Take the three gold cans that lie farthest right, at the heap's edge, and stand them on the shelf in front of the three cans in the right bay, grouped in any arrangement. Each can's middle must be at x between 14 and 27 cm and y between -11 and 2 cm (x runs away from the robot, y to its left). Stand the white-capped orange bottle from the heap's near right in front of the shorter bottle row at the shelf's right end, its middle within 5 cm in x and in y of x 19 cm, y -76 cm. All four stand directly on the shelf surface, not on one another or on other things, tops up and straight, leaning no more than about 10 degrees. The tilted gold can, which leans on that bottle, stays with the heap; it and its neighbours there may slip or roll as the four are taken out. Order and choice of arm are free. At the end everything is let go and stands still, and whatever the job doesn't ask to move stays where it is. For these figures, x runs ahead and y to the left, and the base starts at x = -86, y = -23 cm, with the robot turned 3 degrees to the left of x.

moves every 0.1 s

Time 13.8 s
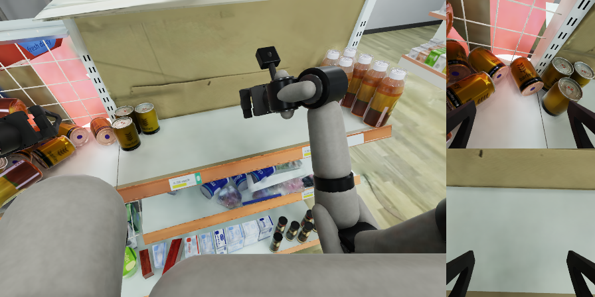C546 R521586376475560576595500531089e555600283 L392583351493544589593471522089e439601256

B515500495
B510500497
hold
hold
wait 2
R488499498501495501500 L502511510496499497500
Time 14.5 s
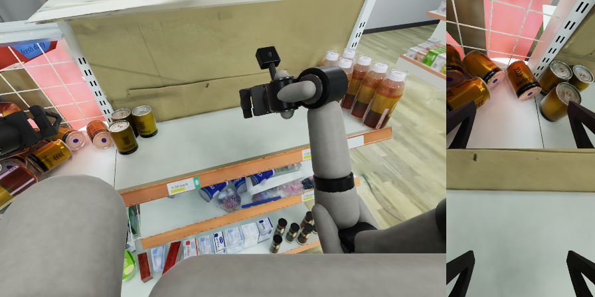C546 R526587379475560576595500531089e560601286 L397585355493545589593471522089e443601260

R475499495503491503500 L503522520492499494500
R468500493503488503500 L504527525491498492500
R479500495501492502500 L500516515495498495500
R480501496501492501500e497500498 L503517516495499495492
R472499496503490502500e498501497 L502523519492498494492
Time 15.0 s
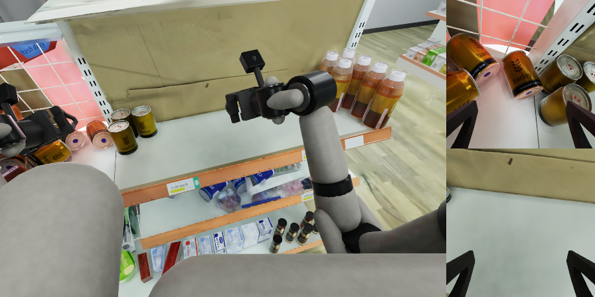C546 R515588377464557574590501543089e562601285 L398594363496555584590465527086e443599268

R467497493503489504500 L506528524490498492495
R479498495502493503500 L503516516494498495500e497491513
R480502495501492501500 L503516517495499496495e496490512
R473501495502490502500 L502522520493499495495
R468500493503488503500 L503526524491498493500
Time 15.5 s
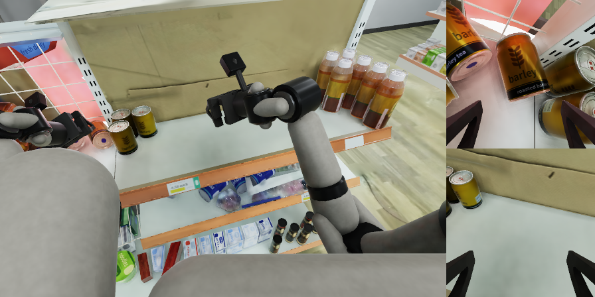C546 R500587375448551569581503558089e563601285 L401609374502568573584460535076e443594277

R479499496502492502500 L502511518495498496500
R477500495502491501500 L500502509
R467499493503488502500 L499499502
R467500492503488503500
R469500493503489503500
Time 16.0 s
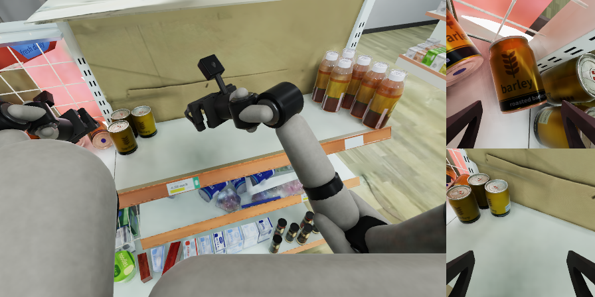C546 R486586372435545561570503572089e564598287 L402611378503570571583458537076e444591282

R466500493503487502500
R468500493503488502500
R471498495503489502500
R469500493503488502500
R470499493503489502500
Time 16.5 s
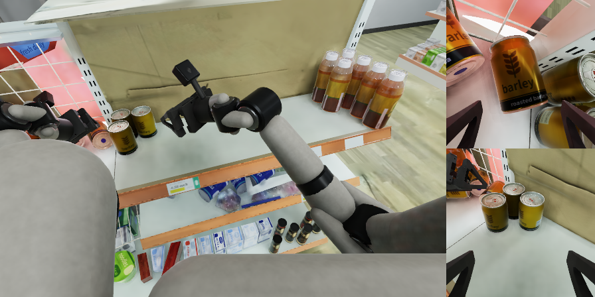C546 R471587369423540549555503584089e565595291 L401611378503570571583459537076e444591282

R482497496502494502500
R485497496502494501500
R484499496502494501500
R484499496501494501500
R487498497501495501500
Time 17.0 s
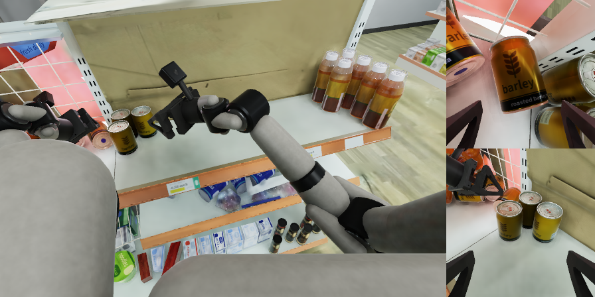C546 R463587367417536542546502589089e563593293 L401611378503570571583459537076e444591282

R489497498502496501500
R490499497501496501500
R491499497501496501500
R491499497501497501500
R491499496501497500500
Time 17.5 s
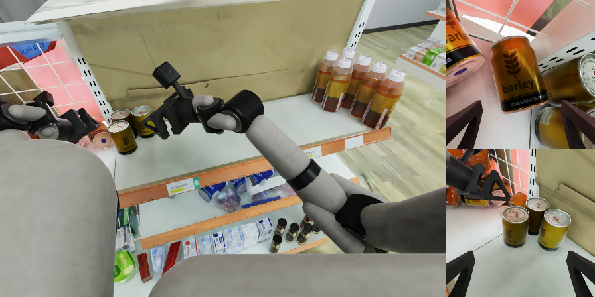C546 R458587367414534538541501591089e562592294 L401611378503570571583459537076e444591282

R493499497501497500500
R496498499
R498498499
R499499499
R499499499
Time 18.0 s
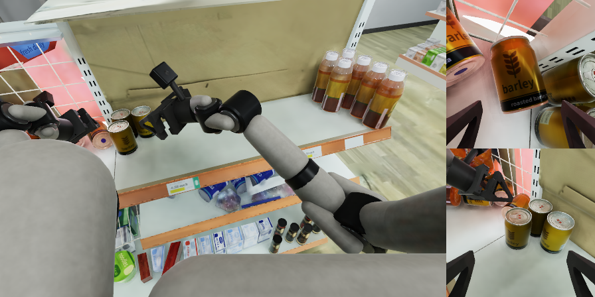C546 R457587366414534537540500592089e562592295 L401611378503570571583459537076e444591282

R499499499
hold
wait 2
L500506506494498496500
L500513511487497492500
L503511516485497491500
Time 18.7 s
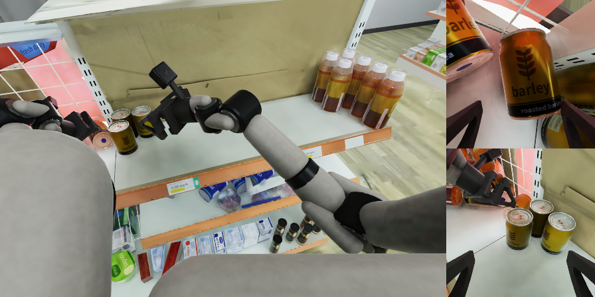C546 R457586366413534537539500592089e562591295 L400617379504577564579458545076e444587287

L503505518486497491500
L502509517489498493500
L500510517492498495500
L496507513497498498500
L496503510e498463513
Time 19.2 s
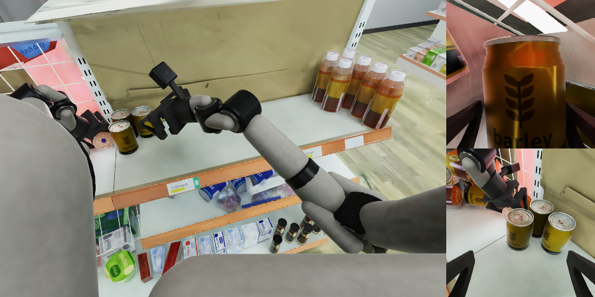C546 R457586366413534537539500592089e562592295 L403626387511587548572460556076e441559302

L497498506501500500475e500493506
L496500503500500500475
L497503500500500500486
R501502501e500502499 L498503500500500500486
R500498500e501495499 L499503499500500499486
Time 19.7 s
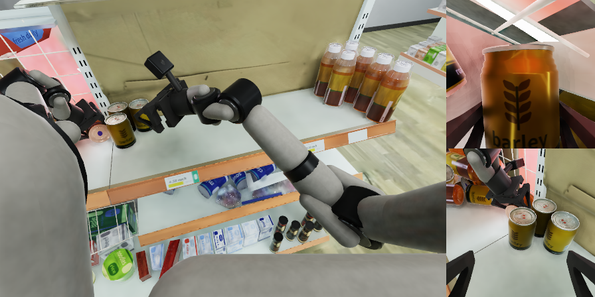C546 R452576368413534536538500592089e557585299 L398613391511586549573460556066e437545306

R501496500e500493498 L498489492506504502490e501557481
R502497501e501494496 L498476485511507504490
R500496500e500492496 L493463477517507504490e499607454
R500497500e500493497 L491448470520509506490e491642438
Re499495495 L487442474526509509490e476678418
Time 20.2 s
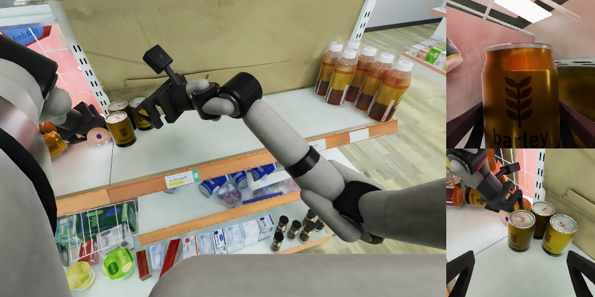C546 R453574368413534537539499592089e557584300 L401609385518583553580457541065e442526308

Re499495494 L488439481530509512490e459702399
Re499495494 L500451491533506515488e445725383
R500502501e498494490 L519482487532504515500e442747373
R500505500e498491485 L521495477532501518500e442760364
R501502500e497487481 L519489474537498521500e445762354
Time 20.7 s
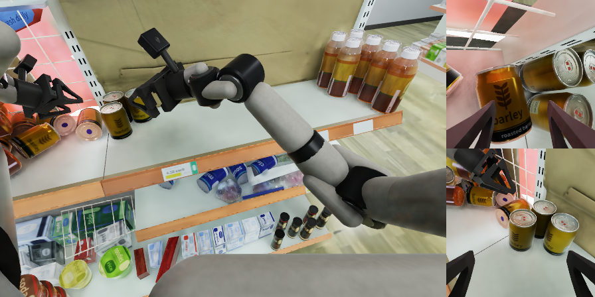C545 R454566363413533535537500593089e560578300 L399585378534570563585448512050e443511297

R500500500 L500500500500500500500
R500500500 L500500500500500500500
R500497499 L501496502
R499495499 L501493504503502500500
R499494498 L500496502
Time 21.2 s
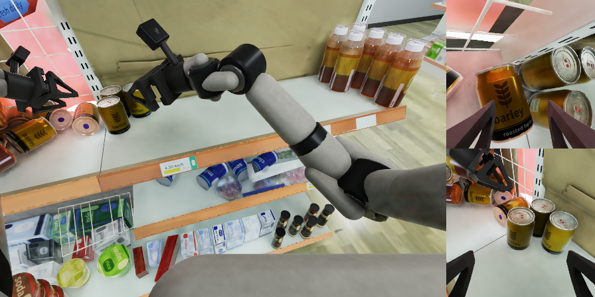C545 R454562365413534537539499592089e559575303 L398580379536568563585448508050e439507296

R499495498e499494498 L500496503e502495504
R499495498 L499496503e499502500
R499493498e501495505 L497494503501500498500e496505498
R498494498e502496505 L492497502499501499500e494514500
L486500499498501499500e491520502
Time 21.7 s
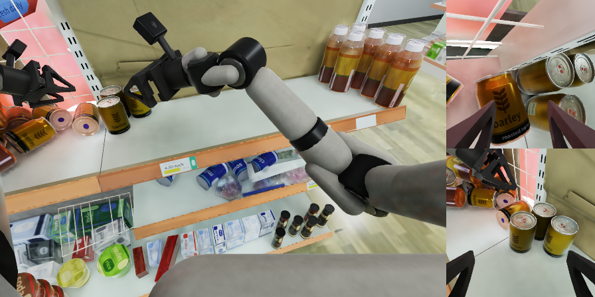C545 R453559364413533536538499593089e559574303 L396577381538568563585447506050e438510296

R502505502 L484506496496501498500e488526502
R500503500 L485505496496501497500e486530501
L488504496495501497500e486532500
L493505495495501496500e486533499
L497506494495501497500e487533497
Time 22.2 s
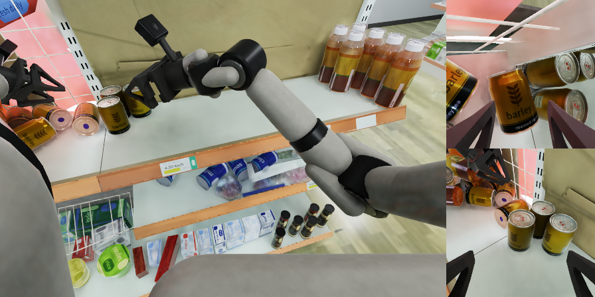C545 R454560365413533536538500592089e559574303 L391576380542571557583444508050e432524296

L501508493495501497500e487532495
L507507494496502496500e488532494
L510507494496502496500e491531495
L512509495496502497500e494529496
L515510497497502498500e494524495
